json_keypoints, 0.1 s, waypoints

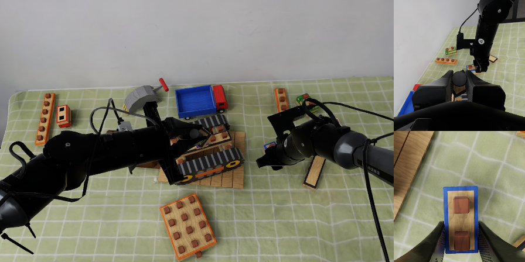R 346 -168 54, 27 8 -96, 36 -93 2, 31. L 288 24 268, 44 -79 -42, -89 -35 -28, 16. Camera 13 -3 711, 54 5 -84, 1 -100 -5
{"right": {"points": [313.4, -178.1, 169.3, 336.7, -144.2, 53.7, 354.9, -192.0, 54.7]}, "left": {"points": [234.3, 118.8, 318.6, 271.6, 17.4, 263.4, 303.5, 30.0, 273.3]}}

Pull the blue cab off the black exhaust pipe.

{"right": {"points": [313.0, -182.2, 147.0, 336.6, -154.6, 31.1, 349.4, -189.6, 31.4]}, "left": {"points": [234.6, 119.9, 317.2, 279.1, 20.8, 265.4, 297.0, 27.8, 271.1]}}
